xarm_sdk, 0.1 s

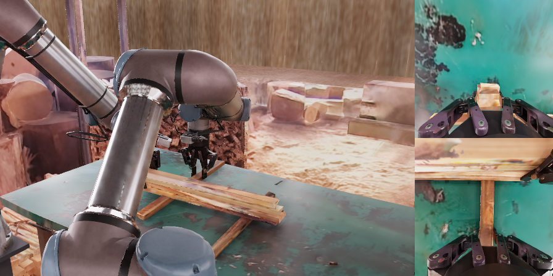R 680 125 22, -1 0 -100, -6 100 0, 37. L 506 206 34, 2 -17 -98, 100 7 1, 55. Camera -405 -634 570, 79 53 -30, 55 -83 0
right.set_servo_cartesian([680.4, 125.4, 22.2, -180.0, -0.3, -176.3])
right.set_gripper_position(362)
left.set_servo_cartesian([506.3, 206.3, 33.6, 179.5, 10.0, 93.9])
left.set_gripper_position(535)

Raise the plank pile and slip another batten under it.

right.set_servo_cartesian([680.5, 125.3, 22.4, -180.0, -0.3, -176.3])
right.set_gripper_position(0)
left.set_servo_cartesian([505.4, 206.7, 31.6, 179.6, 10.0, 93.9])
left.set_gripper_position(140)
